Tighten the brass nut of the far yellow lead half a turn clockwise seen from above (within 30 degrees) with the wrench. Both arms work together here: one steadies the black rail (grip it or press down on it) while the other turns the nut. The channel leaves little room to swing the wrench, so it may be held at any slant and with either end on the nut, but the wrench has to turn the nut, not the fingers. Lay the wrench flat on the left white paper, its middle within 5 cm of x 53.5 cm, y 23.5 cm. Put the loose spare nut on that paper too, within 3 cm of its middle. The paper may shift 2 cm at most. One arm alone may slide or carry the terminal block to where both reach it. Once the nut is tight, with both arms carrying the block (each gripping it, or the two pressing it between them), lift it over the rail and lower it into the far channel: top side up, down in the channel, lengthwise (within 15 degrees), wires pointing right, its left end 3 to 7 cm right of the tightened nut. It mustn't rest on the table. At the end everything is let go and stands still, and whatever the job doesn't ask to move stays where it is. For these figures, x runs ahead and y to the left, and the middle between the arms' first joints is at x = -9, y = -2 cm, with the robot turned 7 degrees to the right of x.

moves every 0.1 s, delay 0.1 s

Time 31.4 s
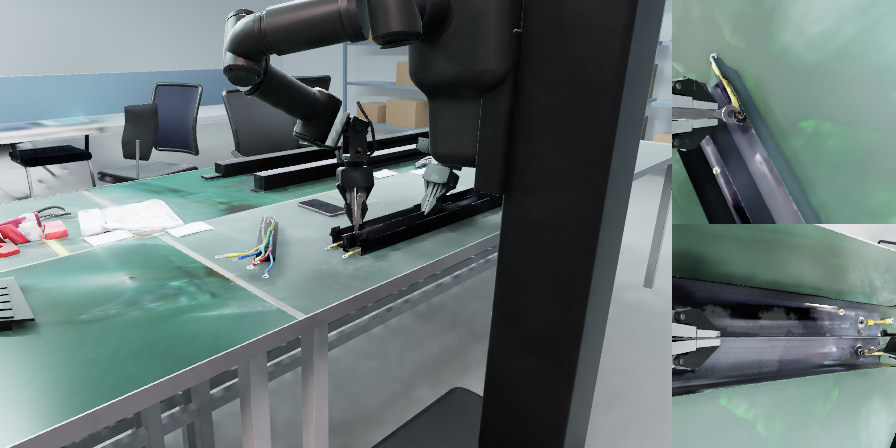C518 R563608593464587466432500573002e659521606 L515600553503599483598500518010e458503516

R500500498 L495501503
L495501503
L494501502
L494501503501508501491
L494501503502516501491
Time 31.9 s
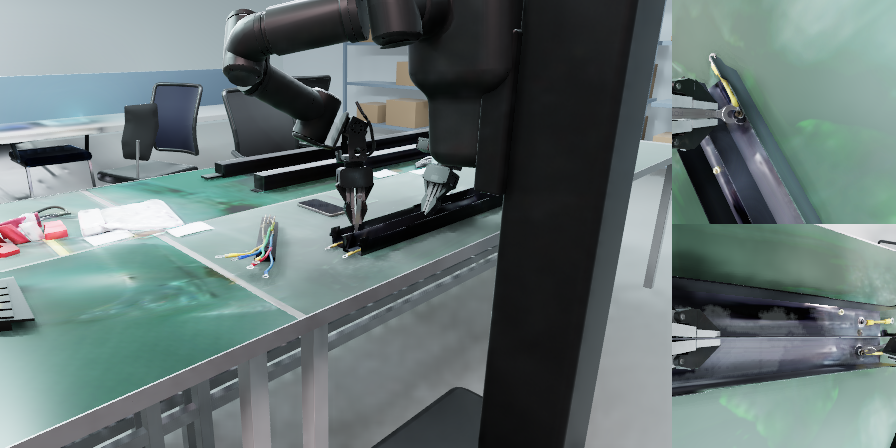C518 R563608593464587466432500573002e659521606 L514600553504598483599499515010e458503517

L494501504502519502491
R500500498 L494500503502519502491
L494500504502519501491e504498510
L494500504502519501491
L496500506503519500491
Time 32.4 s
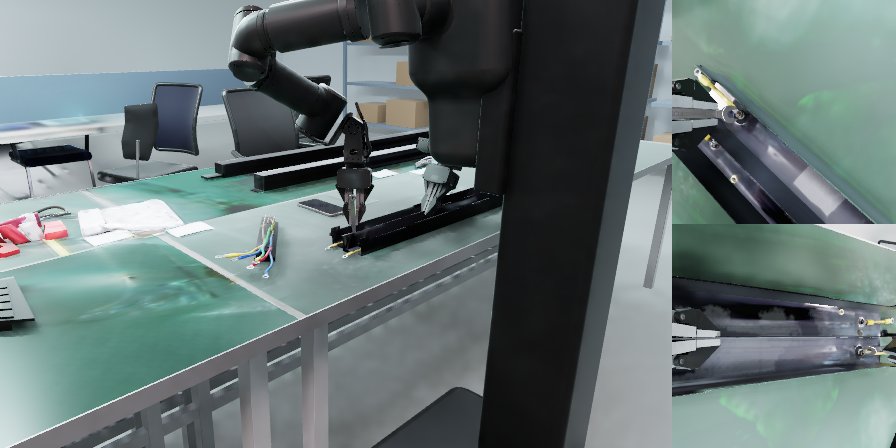C518 R563608593464587466432500573002e659521606 L513600552498599485598499481010e460501523

L496499506503519500491
L496498506502519501491
L497498506502520501491
L498498507502520500491
L498498507502519500491
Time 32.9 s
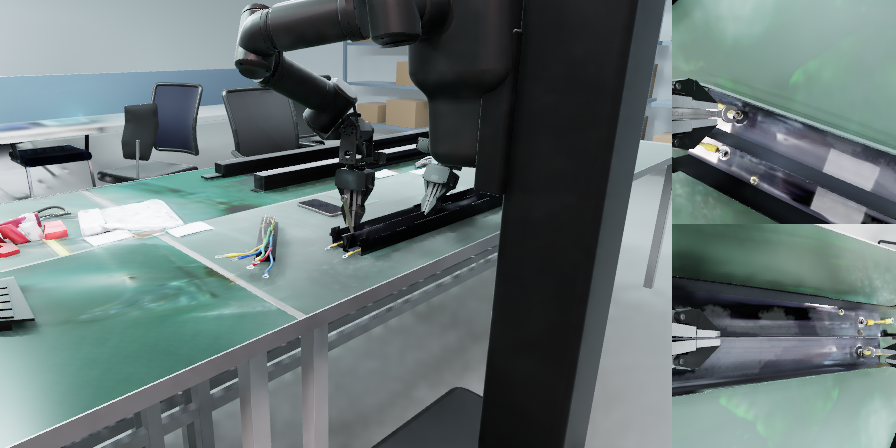C518 R563608593464587466432500573002e659521606 L512601553494599488585499448010e463500528

L498498507502519500491
L498498507502520500491
L499497507502520500491
L499497506502520500491
L499497506502519500491
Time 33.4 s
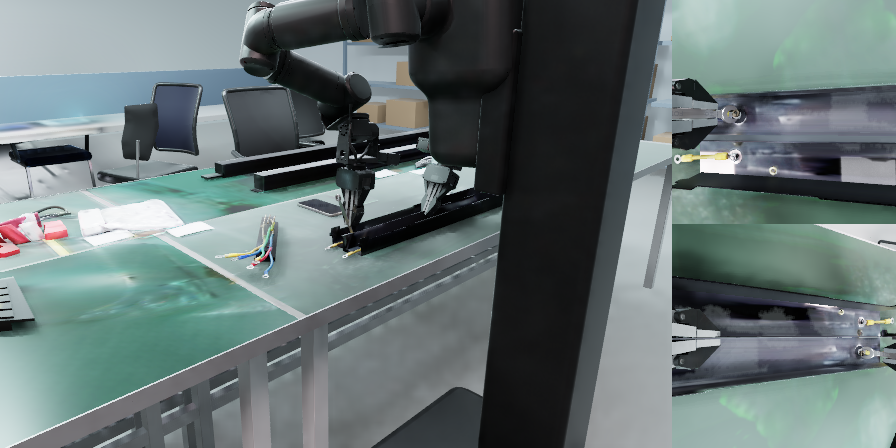C518 R563608593464587466432500573002e659521606 L512601554492599492561498421010e465499531

L499498506502519501491
L498498504502512501491
L497498502501504500491
L498498501
L498498499
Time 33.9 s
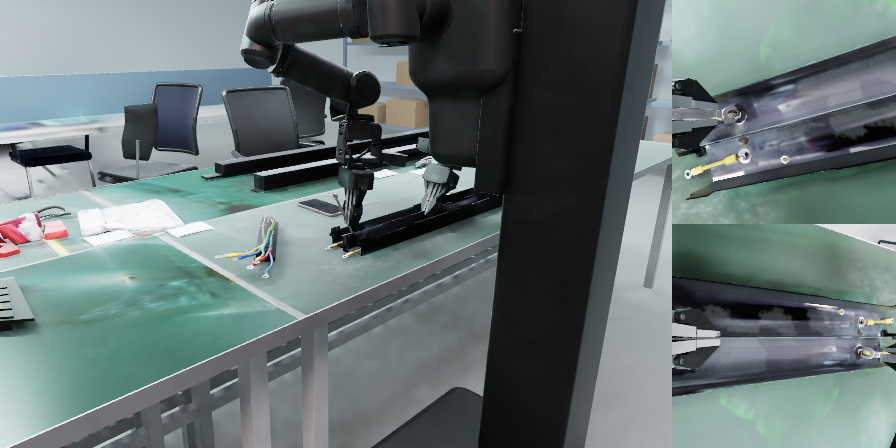C518 R563608593464587466432500573002e659521606 L511600554491599495544499410010e465495534

L498492500
L498487500
L499484502
L498484504e499483503
L498483504e500481503
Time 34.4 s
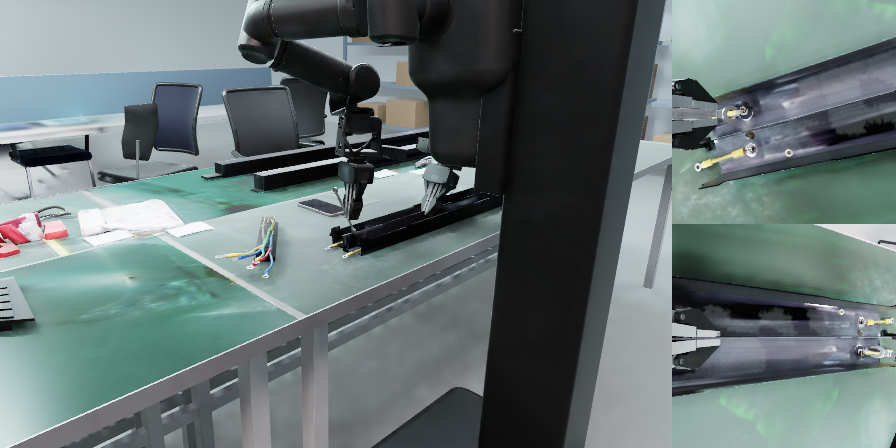C518 R563608593464587466432500573002e659521606 L511596553492599494544498410010e464493533

L497486504
L498487503
L499485503
L498484503
L498484504
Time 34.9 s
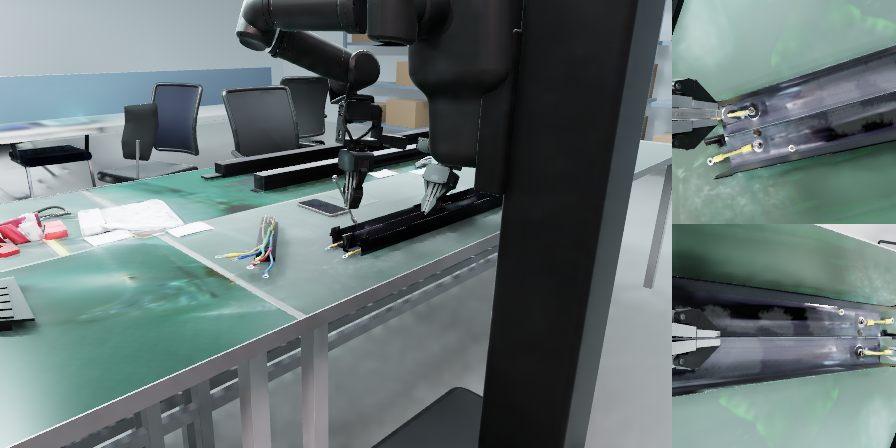C518 R563608593464587466432500573002e659521606 L511589553491599494544499410010e464486533

L498484504e501480502
L498486504e502481502
L497492503
L499498501
hold
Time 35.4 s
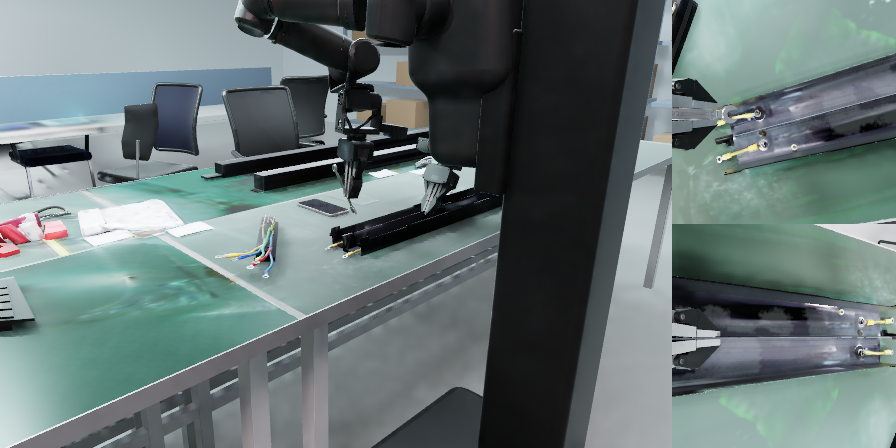C518 R563608593464587466432500573002e659521606 L511583554491599495544499410010e464481533

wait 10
L500505500500498500491
L500511500500497500491
L500516498500496500491
L500517498500495500491
L501516497499495500491
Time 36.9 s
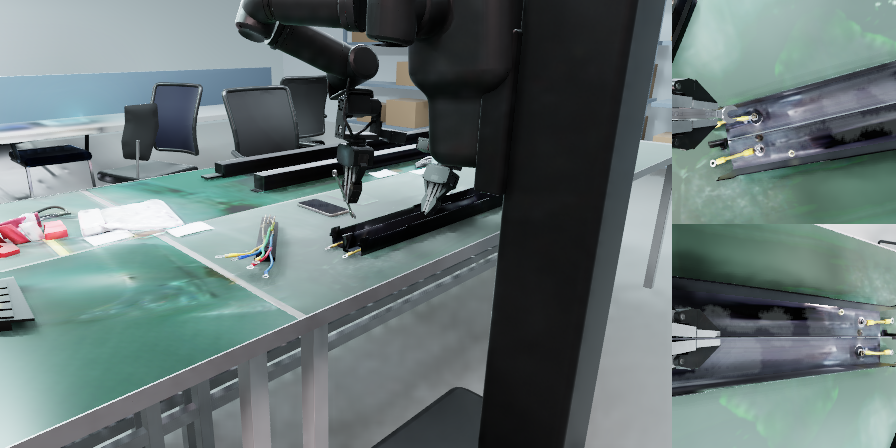C518 R563608593464587466432500573002e659521606 L511587554491599496548501412010e464483534

L501515498499496500491
L501515498499496500491
L500516498499496500491
L500516498499496500491
L500516499500496500491
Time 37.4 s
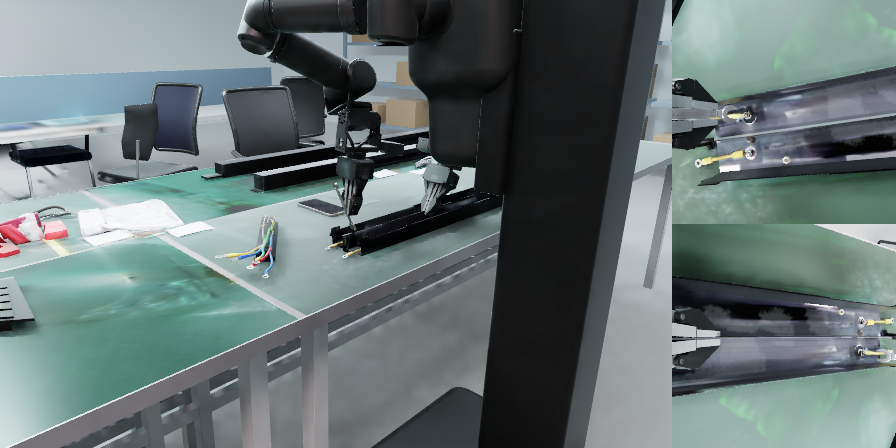C518 R563608593464587466432500573002e659521606 L511595554491599494554500416010e465489534

L501510498500489500491
L502504497499482500491
L501501499499480500491e494515488
L501501500500480500491e493514487
L503502498500480499491
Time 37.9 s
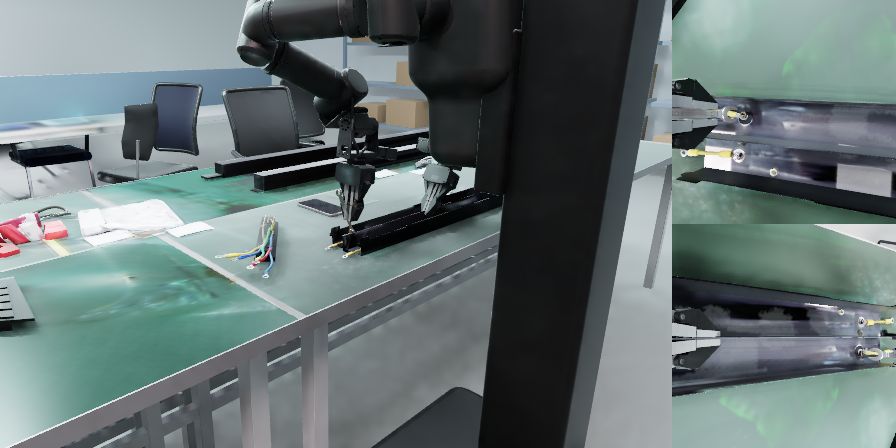C518 R563608593464587466432500573002e659521606 L511598553492599492573501432010e464495531

L502501499500480500491
L501501499499480500491
L501502498498481500491
L501502498498480501491
L501502498498480501491
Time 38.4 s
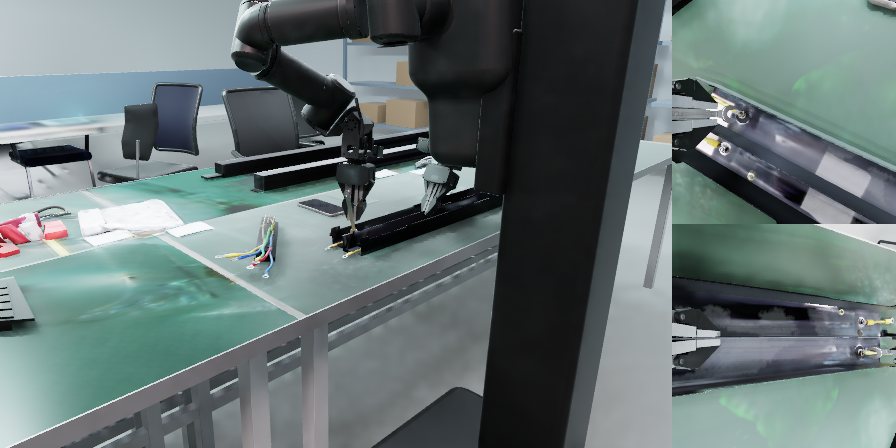C518 R563608593464587466432500573002e659521606 L513597553495599488593500462010e461497526

L501502498498481500491
L501502499499480500491
L501502499499480500491
L502501498498481499491
L503500499498481499491
